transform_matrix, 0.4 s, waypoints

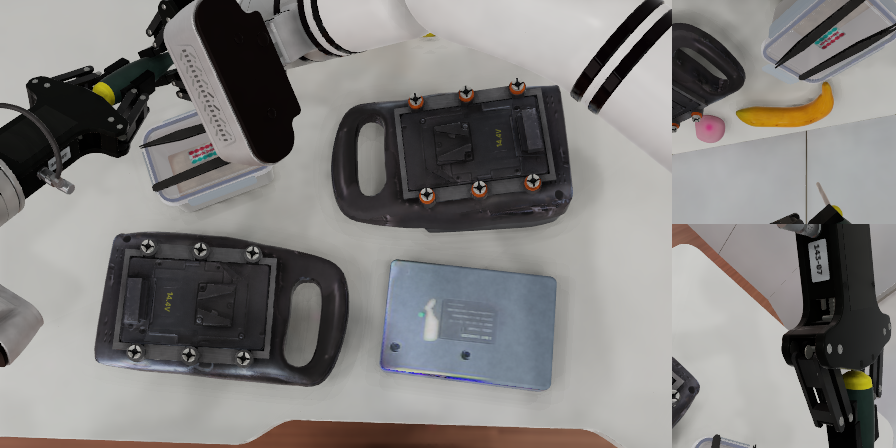R 429 191 244, 17 73 -66, 73 36 59, 18. L 405 213 259, 75 -45 -48, 48 87 -6, 19. Camera 139 9 800, 27 7 -96, 2 -100 -7
right matrix: -0.667 0.725 0.169 0.429 0.576 0.359 0.735 0.191 0.472 0.588 -0.657 0.244; gripper: 0.018
left matrix: -0.450 0.483 0.751 0.405 0.189 0.874 -0.449 0.213 -0.873 -0.060 -0.484 0.259; gripper: 0.019

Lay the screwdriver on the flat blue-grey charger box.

right matrix: -0.666 0.726 0.171 0.429 0.577 0.356 0.735 0.192 0.473 0.588 -0.656 0.244; gripper: 0.000
left matrix: -0.450 0.486 0.749 0.405 0.188 0.872 -0.452 0.213 -0.873 -0.062 -0.484 0.258; gripper: 0.042
